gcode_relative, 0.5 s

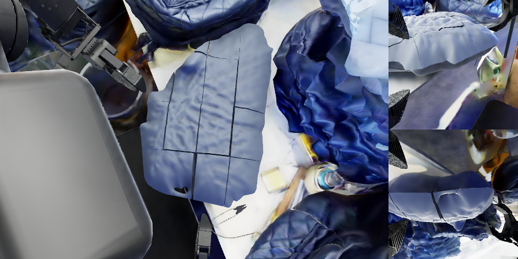R 185 -103 97, 45 86 -26, 14 22 97, 80. L 158 241 95, 43 -72 -54, -29 45 -84, 80. Camera 179 -51 1001, 7 16 -98, 92 -38 0

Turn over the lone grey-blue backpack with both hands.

T1 G91 G1 X4.0 Y6.8 Z-3.1 A-0.9 B-1.0 C0.0 S80.5
T2 G91 G1 X5.2 Y-6.8 Z-2.4 A0.0 B-0.8 C-0.1 S80.0
